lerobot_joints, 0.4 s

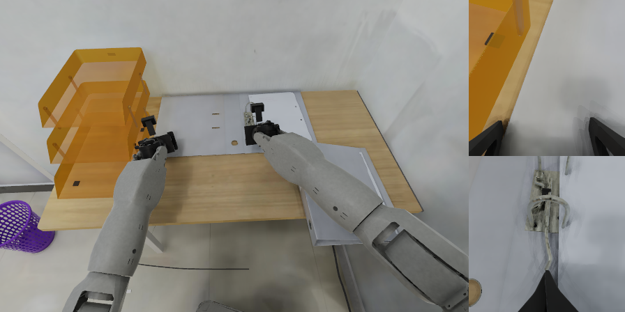R joints -47 -8 67 67 -68 -35 -34, 717 163 38, 63 29 -72, 42 -91 0, 0. L joints -1 18 11 -95 43 42 -35, 593 500 16, 64 38 -66, 55 -83 6, 76. Torso joints -362. Base. Head 16 55. Camera 139 73 693, 56 17 -81, 27 -96 -1
{"right_j1.pos": -46.6, "right_j2.pos": -8.2, "right_j3.pos": 67.0, "right_j4.pos": 67.0, "right_j5.pos": -68.4, "right_j6.pos": -35.2, "right_j7.pos": -33.7, "right_grip.pos": 0, "left_j1.pos": -1.2, "left_j2.pos": 17.9, "left_j3.pos": 10.6, "left_j4.pos": -94.6, "left_j5.pos": 43.1, "left_j6.pos": 41.5, "left_j7.pos": -34.6, "left_grip.pos": 85, "t1.pos": -361.8, "forward.pos": 0.0, "left.pos": 0.0, "turn_left.pos": 0.0, "pan.pos": 15.7, "tilt.pos": 54.7}

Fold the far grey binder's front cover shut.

{"right_j1.pos": -46.7, "right_j2.pos": -8.6, "right_j3.pos": 67.1, "right_j4.pos": 66.2, "right_j5.pos": -68.2, "right_j6.pos": -34.6, "right_j7.pos": -32.6, "right_grip.pos": 0, "left_j1.pos": -4.1, "left_j2.pos": 26.3, "left_j3.pos": 5.3, "left_j4.pos": -96.1, "left_j5.pos": 46.6, "left_j6.pos": 41.3, "left_j7.pos": -26.8, "left_grip.pos": 85, "t1.pos": -361.7, "forward.pos": 0.0, "left.pos": 0.0, "turn_left.pos": 0.0, "pan.pos": 15.7, "tilt.pos": 54.7}
